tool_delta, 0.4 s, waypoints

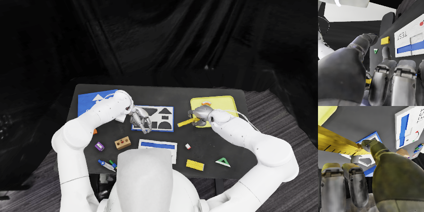R 194 1043 401, -28 96 -3, 27 5 -96, 18, tips -42 -83 196, -41 -108 196, -22 -77 99, -3 -78 93, 16 -85 82. L -66 978 312, 31 32 -89, 35 83 42, 21, tips -47 77 196, -47 105 194, -28 75 100, -8 77 94, 9 86 86. Camera 1154, 0 90 43, 100 0 0

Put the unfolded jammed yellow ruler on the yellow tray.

R633479516506479526485t500500500i500500500 L500500500500500500502t500501500i500499500r500500500
